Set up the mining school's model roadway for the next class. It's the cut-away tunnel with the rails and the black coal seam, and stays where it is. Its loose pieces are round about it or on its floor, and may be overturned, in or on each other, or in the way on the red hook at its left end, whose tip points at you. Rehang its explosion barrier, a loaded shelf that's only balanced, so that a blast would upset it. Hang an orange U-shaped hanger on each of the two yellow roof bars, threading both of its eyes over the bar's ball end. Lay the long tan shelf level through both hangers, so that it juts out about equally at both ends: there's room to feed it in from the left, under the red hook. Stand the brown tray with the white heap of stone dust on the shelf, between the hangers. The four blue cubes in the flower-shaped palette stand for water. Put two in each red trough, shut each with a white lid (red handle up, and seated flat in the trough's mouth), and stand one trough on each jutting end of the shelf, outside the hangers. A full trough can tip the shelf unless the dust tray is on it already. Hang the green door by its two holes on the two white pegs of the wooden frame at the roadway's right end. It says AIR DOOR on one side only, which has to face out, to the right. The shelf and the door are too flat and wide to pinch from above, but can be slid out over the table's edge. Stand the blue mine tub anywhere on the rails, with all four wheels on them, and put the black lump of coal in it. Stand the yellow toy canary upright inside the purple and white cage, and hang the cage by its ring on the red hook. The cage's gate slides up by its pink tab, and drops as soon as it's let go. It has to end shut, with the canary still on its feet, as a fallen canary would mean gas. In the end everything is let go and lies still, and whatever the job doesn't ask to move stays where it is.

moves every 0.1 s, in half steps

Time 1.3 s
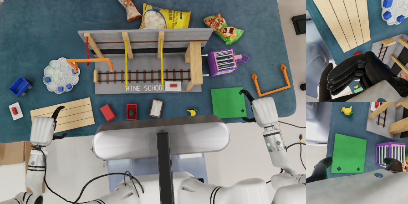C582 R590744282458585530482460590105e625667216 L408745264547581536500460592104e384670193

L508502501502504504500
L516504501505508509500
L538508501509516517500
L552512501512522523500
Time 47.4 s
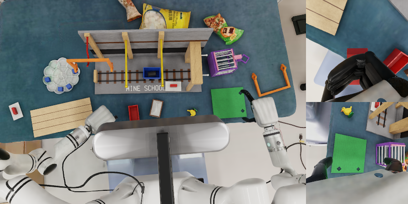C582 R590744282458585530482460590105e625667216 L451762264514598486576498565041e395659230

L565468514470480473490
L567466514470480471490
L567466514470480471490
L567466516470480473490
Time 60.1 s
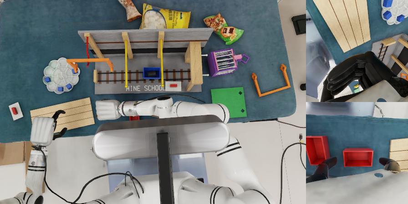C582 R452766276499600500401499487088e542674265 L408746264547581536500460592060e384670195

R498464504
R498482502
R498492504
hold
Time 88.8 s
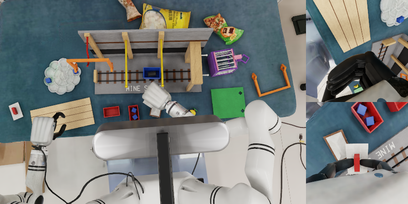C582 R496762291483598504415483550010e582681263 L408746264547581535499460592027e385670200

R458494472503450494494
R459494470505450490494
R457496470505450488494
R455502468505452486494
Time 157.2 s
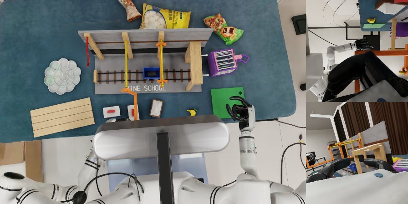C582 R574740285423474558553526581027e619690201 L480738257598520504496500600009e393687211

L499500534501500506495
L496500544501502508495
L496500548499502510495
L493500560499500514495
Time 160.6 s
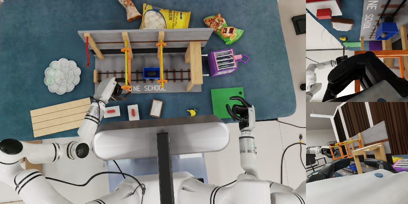C582 R574740285423474558553526581028e619690201 L475739296588547504496499600009e400668235

L496498520502500504495
L499500516
L499500510500500504495
L499504508
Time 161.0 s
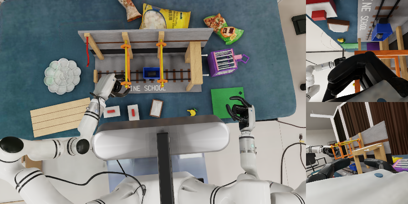C582 R574740285423474558553526581028e619690201 L474739299587549504496498600009e401667236

L499506510
L499508510500500502495
L502506504
L502504500
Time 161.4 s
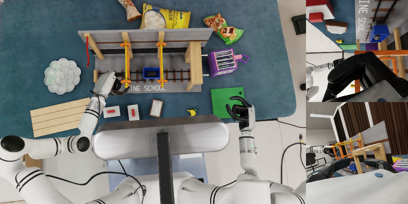C582 R574740285423474558553526581028e619690201 L474740301587550504496498600009e401667237

hold
L502502498
L502502498
hold
L502502498500500502530
L500502500500500502530
L500500500500500500517
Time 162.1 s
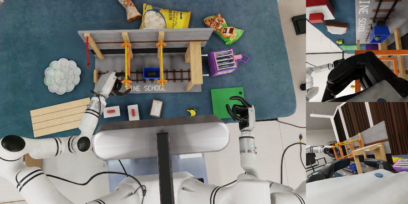C582 R574740285423474558553526581028e619690201 L474740301586550504496498600027e402667237

L500500500500500500505
hold
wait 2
L490494499
L480488500
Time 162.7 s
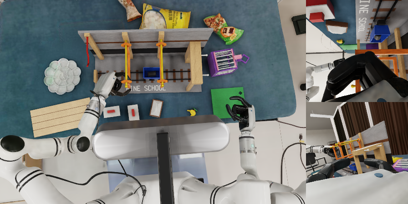C582 R574740285423474558553526581028e619690201 L473740301586550504496498600028e401666237

L462478501
L450472499
L456476500
L468484501
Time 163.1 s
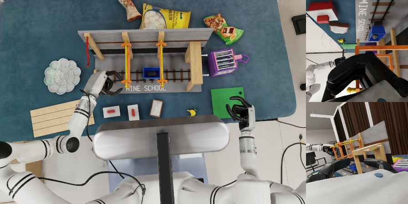C582 R574740285423474558553526581028e619690201 L466735301586550504496499600028e397660233

L486490501
L494496501
hold
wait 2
L491508491504500504505
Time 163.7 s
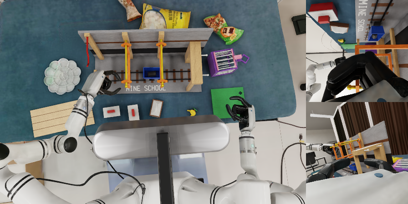C582 R574740285423474558553526581028e619690201 L464735301586551504496498600028e396659232

L482518482507502509505
L459538464514504519508
L440554452521506530508
L419564446523510534511
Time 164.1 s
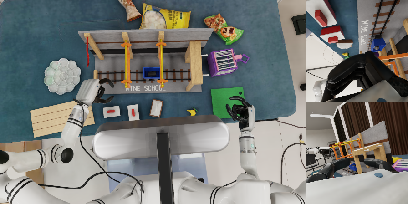C582 R574740285423474558553526581028e619690201 L455743293576564508502485599035e393665226

L409566445523516536509
L400562451518520540511
L400556457512522541509
L400546469508524543511
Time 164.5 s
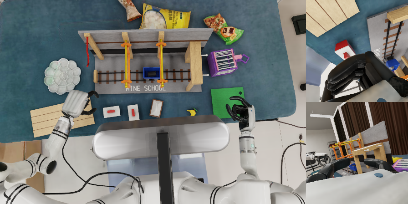C582 R574740285423474558553526581028e619690201 L435755284557582506523478595045e390668220

L400542473506526543509
L406536477504526543511
L407534479502524544509
L415530482502524544510
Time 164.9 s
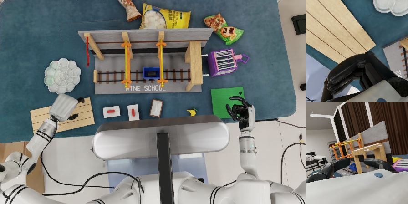C582 R574740285423474558553526581028e619690201 L416763279529596500545486588055e389666219

L419528485502524544508
L435524486499520538509
L449522491499518532508
L468524495500514522507
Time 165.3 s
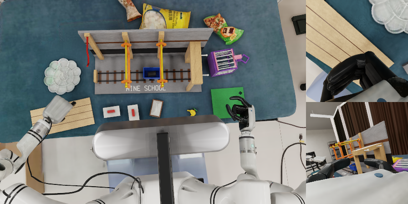C582 R574740285423474558553526581028e619690201 L403768277504600498559499581062e390665220

L482530496501508516505
L496536496499504508500
L500538498
L502530498
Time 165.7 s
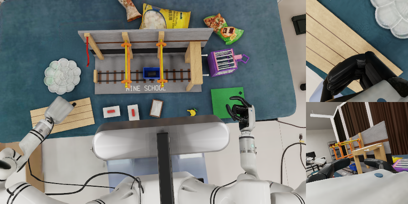C582 R574740285423474558553526581028e619690201 L401774277498600498561502579063e391670221

L504522496
L500512496
L500506498
hold
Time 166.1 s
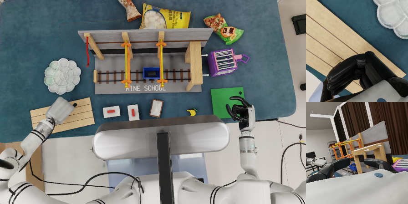C582 R574740285423474558553526581028e619690201 L401776276498600498561503579063e391672220

hold
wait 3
L502504498
hold
hold
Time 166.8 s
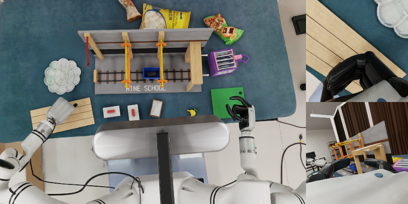C582 R574740285423474558553526581028e619690201 L402777276499600498561502579063e391673220

hold
L498510500
L498510500
L502508480
L504504460
